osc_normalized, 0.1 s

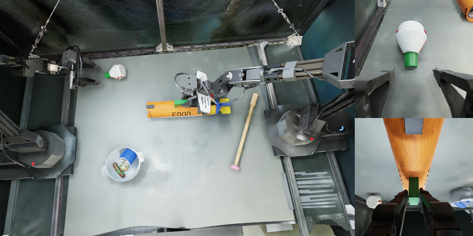R 128 -58 90, 2 68 -73, -100 4 1, 16. L 312 290 32, 2 -86 -50, -100 -3 1, 58. Camera -181 -17 835, 32 -1 -95, -9 -100 -1

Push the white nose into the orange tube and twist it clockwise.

[0.000, 0.000, 0.000, 0.000, 0.000, 0.000, 1.00, -0.004, -0.006, -0.006, 0.000, 0.000, 0.000, -0.83]
